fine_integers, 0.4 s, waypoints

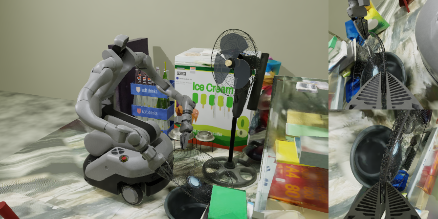R 537 -321 384, 52 33 -79, 58 54 61, 10. L 463 -5 414, 24 -71 -66, -79 26 -56, 9. Base. Head 19 21. Camera 1182 -1580 1312, -45 82 -34, 88 48 0
53657,-32102,38361,11161,24348,7762,967,46324,-459,41393,13707,-23497,11983,907,0,0,0,3258,3588

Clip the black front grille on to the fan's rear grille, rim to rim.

55080,-30115,43346,11965,24899,8680,0,44591,511,48940,14215,-20944,13214,0,0,0,1,3258,3588
